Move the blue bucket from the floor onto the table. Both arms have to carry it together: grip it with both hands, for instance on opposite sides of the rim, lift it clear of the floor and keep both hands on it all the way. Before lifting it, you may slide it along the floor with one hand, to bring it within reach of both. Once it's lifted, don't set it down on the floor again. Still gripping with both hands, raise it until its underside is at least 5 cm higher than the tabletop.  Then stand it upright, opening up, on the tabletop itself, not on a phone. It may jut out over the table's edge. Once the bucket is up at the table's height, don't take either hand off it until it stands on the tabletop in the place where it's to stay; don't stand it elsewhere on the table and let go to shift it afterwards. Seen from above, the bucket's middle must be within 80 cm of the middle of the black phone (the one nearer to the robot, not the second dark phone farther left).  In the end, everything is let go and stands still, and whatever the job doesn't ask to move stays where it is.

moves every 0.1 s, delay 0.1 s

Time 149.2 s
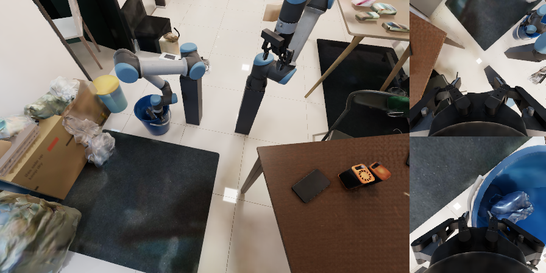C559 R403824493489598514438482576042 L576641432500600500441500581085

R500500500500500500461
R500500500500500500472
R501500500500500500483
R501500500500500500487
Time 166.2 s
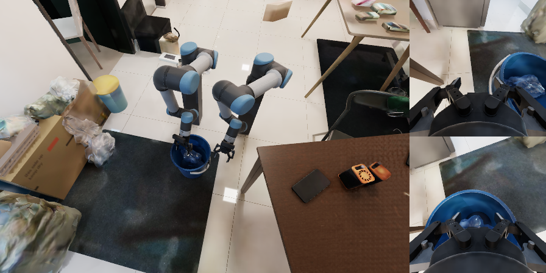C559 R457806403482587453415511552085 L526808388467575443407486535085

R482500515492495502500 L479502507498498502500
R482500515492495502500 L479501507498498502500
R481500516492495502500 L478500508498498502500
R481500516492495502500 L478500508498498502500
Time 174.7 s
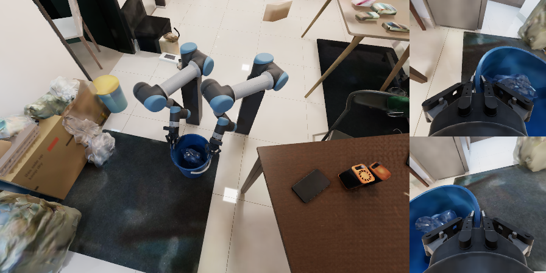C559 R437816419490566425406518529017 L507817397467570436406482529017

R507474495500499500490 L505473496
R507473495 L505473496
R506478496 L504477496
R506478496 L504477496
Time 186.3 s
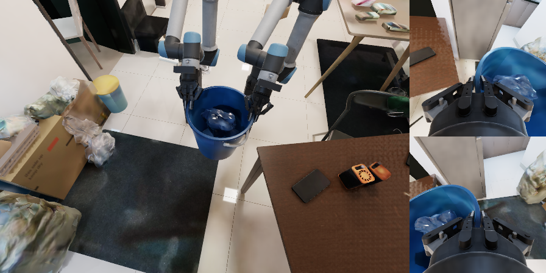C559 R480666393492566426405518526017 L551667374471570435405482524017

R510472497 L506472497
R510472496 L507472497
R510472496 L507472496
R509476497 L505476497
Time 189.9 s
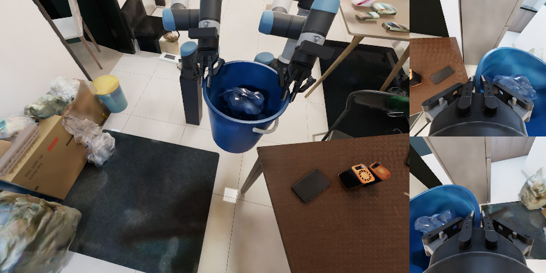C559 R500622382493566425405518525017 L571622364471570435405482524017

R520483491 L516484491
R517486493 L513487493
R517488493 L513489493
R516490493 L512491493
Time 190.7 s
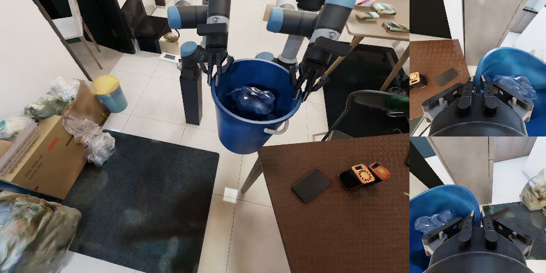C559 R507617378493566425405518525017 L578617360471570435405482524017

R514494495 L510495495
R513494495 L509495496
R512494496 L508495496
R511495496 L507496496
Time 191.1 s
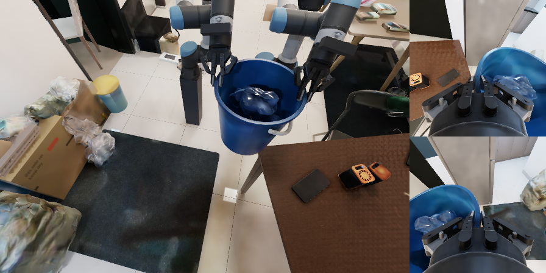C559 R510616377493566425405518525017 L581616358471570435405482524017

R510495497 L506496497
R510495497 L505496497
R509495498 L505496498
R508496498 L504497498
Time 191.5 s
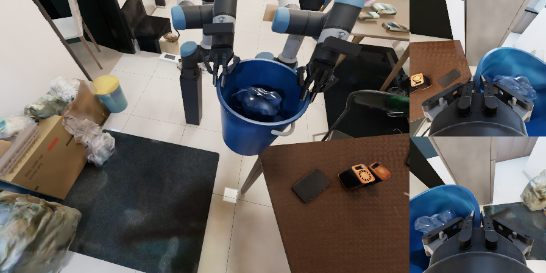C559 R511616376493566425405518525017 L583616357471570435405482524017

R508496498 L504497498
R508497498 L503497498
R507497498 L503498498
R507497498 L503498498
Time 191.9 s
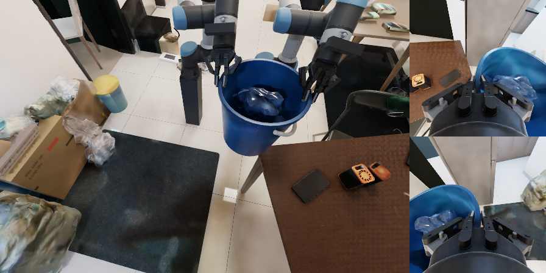C559 R513615375493566425405518525017 L584615357471570435405482524017

R507497499 L503498499
R507497499 L503498499
R507497499 L503498499
R507497499 L503498499
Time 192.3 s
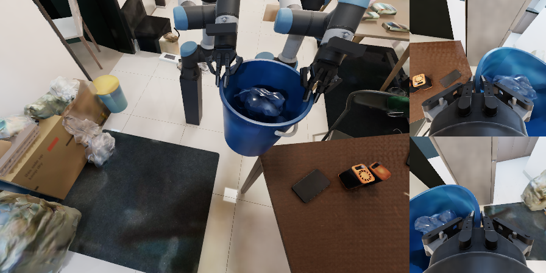C559 R514615374493566425405518525017 L585615356471570435405482524017

R507497499 L502498498
R507497499 L502498498
R506497499 L502498498
R506497499 L502498499
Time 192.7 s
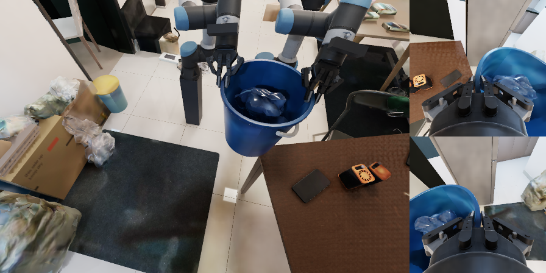C559 R515615374493566425405518525017 L586615356471570435405482524017

R505497499
R504497500
R504497500
R503497500
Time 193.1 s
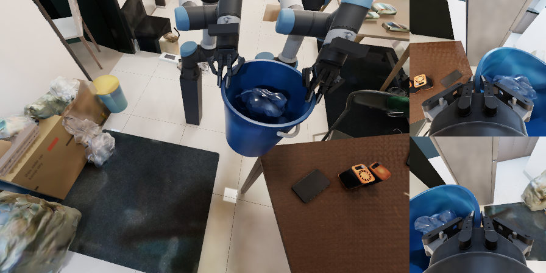C559 R515615374493566425405518525017 L587615355471570435405482524017

R503497501
R503497501
R503497501
R503498501
R503497501
R503497501
R503497501
R503497501
R508498498 L504499498
R513499495 L509500495
R518499492 L514500492
R521499491 L518500491
R523499490 L520500490
R524499490 L521500489
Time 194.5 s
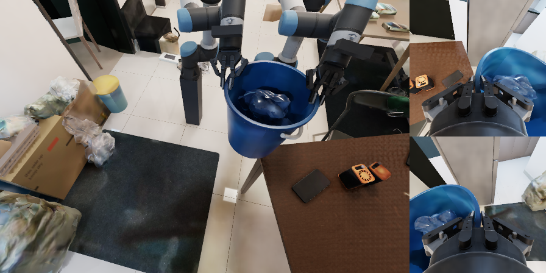C559 R518615372493566425405518525017 L590615354471570435405482524017

R520499492 L517500491
R520500492 L517501491
R520502491 L517503491
R521503491 L518504491
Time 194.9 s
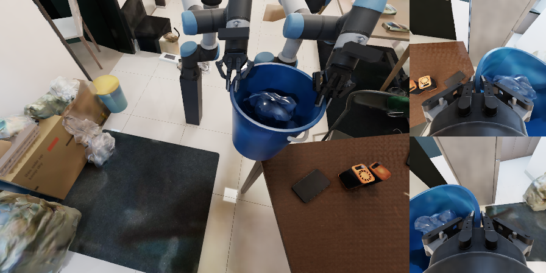C559 R523616370493566425405518525017 L594616351470570435405482524017

R522503490 L519505490
R523504490 L520505490
R523503490 L520504489
R519502492 L516503491
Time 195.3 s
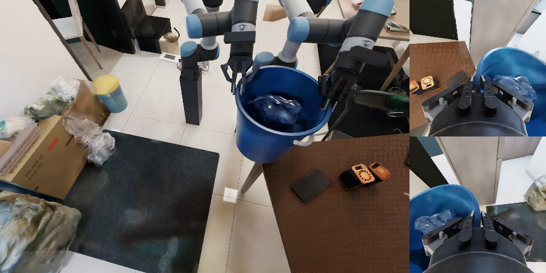C559 R528617367493566426405518525017 L599617349471570435405482524017

R519503492 L516504491
R519504492 L516505491
R520506491 L518506491
R521507491 L519507490
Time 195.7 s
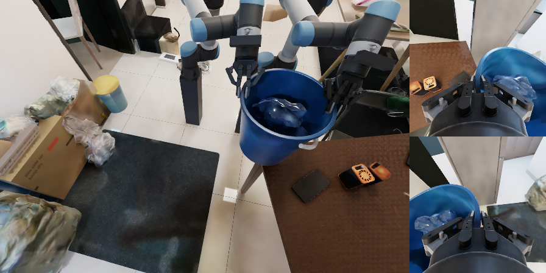C559 R531619365493566426405518525017 L602619347470570435405482524017

R517505492 L515505492
R517506493 L515507492
R517507493 L515508492
R518509492 L516509492
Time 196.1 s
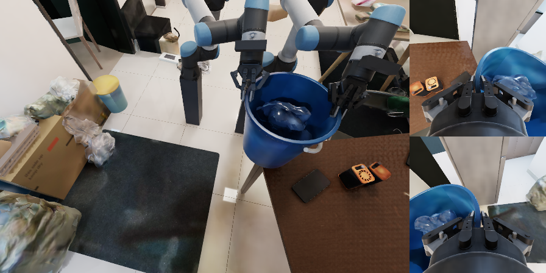C559 R536621363493566426405518525017 L607621345470570435405482524017

R519510491 L517511492
R516507493 L514508493
R515508493 L513509493
R514509494 L512510493
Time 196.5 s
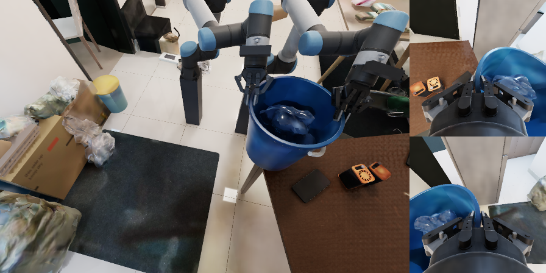C559 R539624361493566426405518525017 L611624343470570435405482524017

R514510494 L512511493
R514511494 L512512494
R514511494 L512512494
R511507495 L509510496
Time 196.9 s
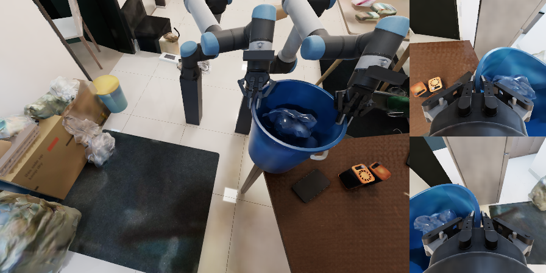C559 R542627360493566426405518525017 L613626341470570435405482524017

R510507496 L508509496
R508506497 L507509497
R508507497 L507510497
R508507497 L506510497
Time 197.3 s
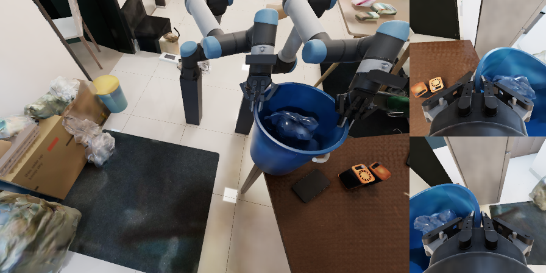C559 R544630358493566426405518525017 L616629340470570435405482524017

R507507497 L506510498
R507507498 L506510498
R506506498 L505509498
R506506498 L505508498
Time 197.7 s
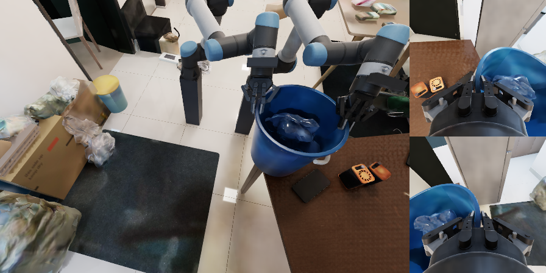C559 R546631358493566425405518525017 L617631339470570435405482524017

R505505499 L504508498
R505505499 L504507499
R504504499 L503507499
R504504499 L503506499
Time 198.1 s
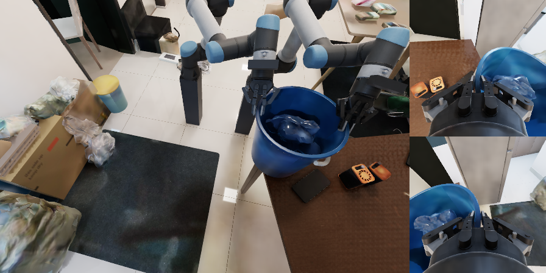C559 R546633357493566425405518525017 L618632339470570435405482524017

R504503499 L503506499
R504503500 L503505499
R504503500 L503505500
R504503500 L503505500
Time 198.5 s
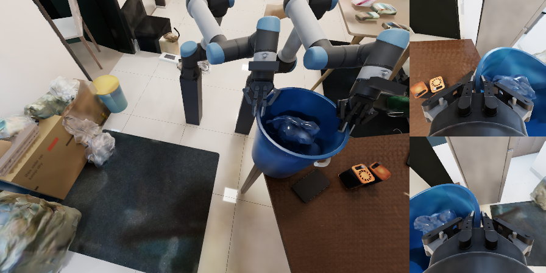C559 R547634357493566425405518525017 L618633338470570435405482524017

R504503500 L503505500
R503503500 L503505499
R503503499 L503505499
R503503499 L503505499
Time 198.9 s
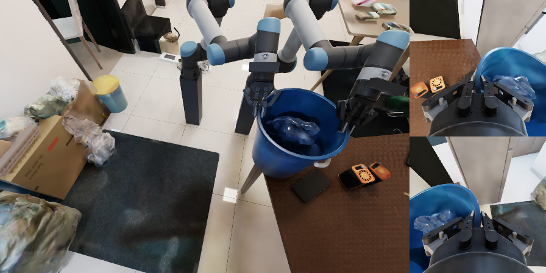C559 R548635356493566425405518525017 L619634338470570435405482524017

R503503499 L503505499
R503503500 L503505500
R503503500 L502504500
R503503500 L502504500
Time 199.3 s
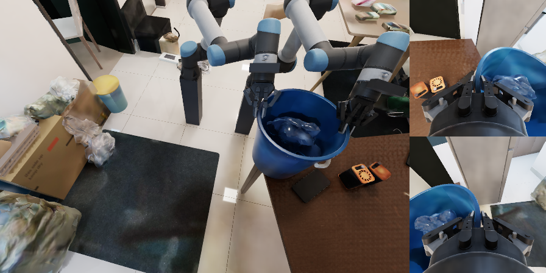C559 R548635356493566425405518525017 L619635338470570435405482524017

R502503500 L501504500
R502503500 L501503500
R502503501 L501503500
R501503501 L501503500
R501503501 L501503500
R501503501 L500503500
R501503501 L500503501
R501503500 L500502501
R501503500 L500502501
R500503500 L500502501
R500503500 L500502501
R500503500 L500502501
R500503500 L500502501
R500503500501499500538 L500502501500500500539
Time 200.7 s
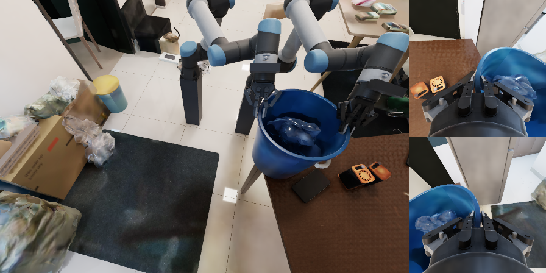C559 R549635356493565425405519525017 L620635338470569434405482524017

R500503500501499500538 L500502501500500500539
R500503500501499500538 L500502501501500500539
R500503501501500501538 L500502501501500500539
R500503501501500501534 L499501501501500500534
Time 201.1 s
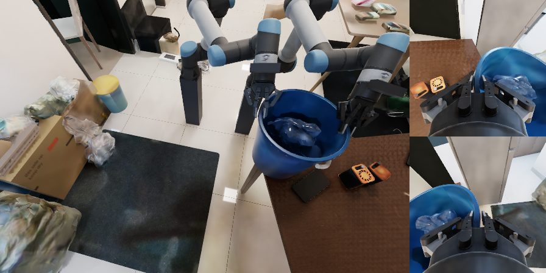C559 R549635356494565425405519524021 L620635338470569434405482524021

R499502500500500501519 L500501500500500500519
R499501500500500500505
hold
hold
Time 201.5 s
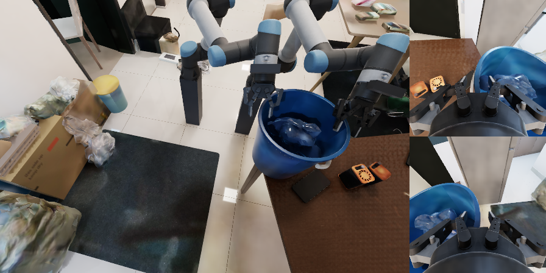C559 R549636356494566425405518524055 L620636338470570435405482524055

hold
R499498500
R499498500
R499498500
R499498500
R499492502 L500494502
R500486503 L501488503
R500481505 L501482504
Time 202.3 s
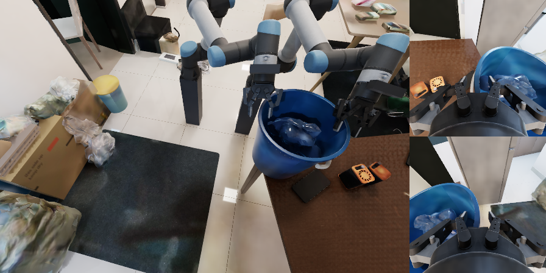C559 R549636356494566425405518524055 L620636338470569434405482524055

R501477505 L502477505
R501475506 L503474506
R501473506 L503472507
R502473507 L504471507
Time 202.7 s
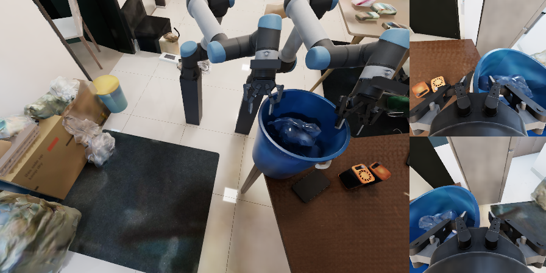C559 R548632357494566425405518524055 L620632339470570435405482524055

R502472507 L504470507
R502476506 L504474506
R502476506 L504474507
R502476506 L504474507
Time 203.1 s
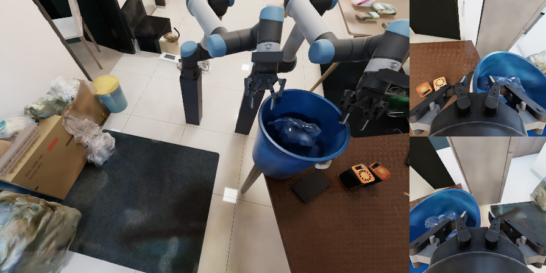C559 R549626358494566425405518524055 L621627340470570435405482524055

R502475507 L504473507
R502473507 L504472507
R502473507 L504471507
R502475507 L504473507
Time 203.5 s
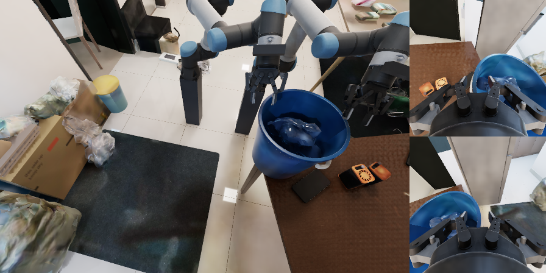C559 R549621360494566425405518524055 L621622341470570435405482525055

R502481505 L503479506
R502486504 L503484505
R502491503 L502489504
R502493502 L502491503
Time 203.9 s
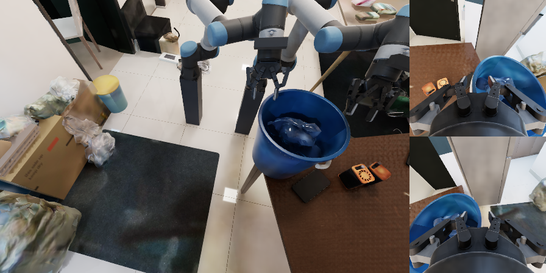C559 R549618361494566425405518524055 L621618342470570435405482525055

R502495502 L502493503
R502496501 L502493502
R502496501 L502494502
R501497501 L501496502
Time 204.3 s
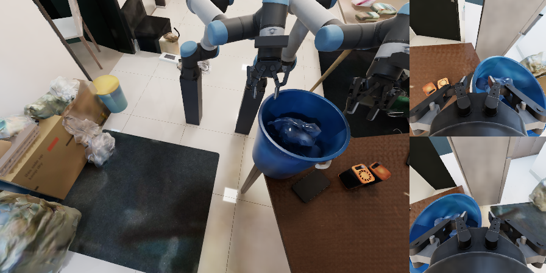C559 R549616361494566425405518524055 L622616342470570435405482524055

L501498501
hold
hold
hold
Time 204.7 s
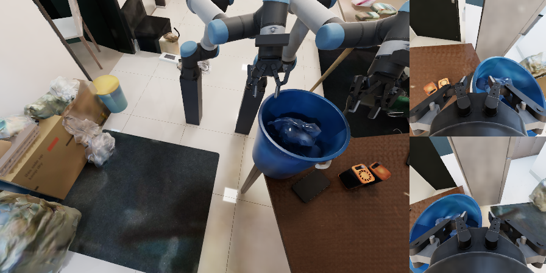C559 R549616361494566425405518524055 L622615342470569434405482524055

hold
hold
hold
hold
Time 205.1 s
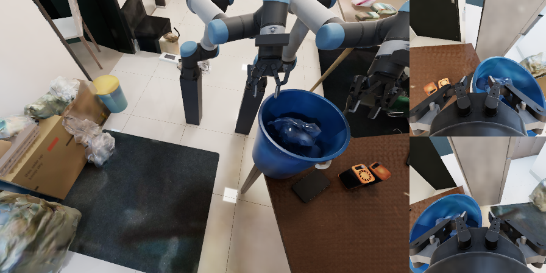C559 R549616361494566425405518524055 L622615343470569434405482524055

hold
hold
hold
hold
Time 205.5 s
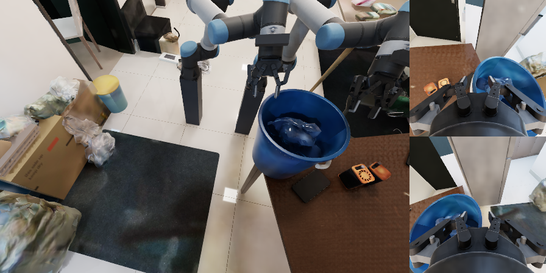C559 R549616361494566425405518524055 L622615342470569434405482524055

hold
hold
hold
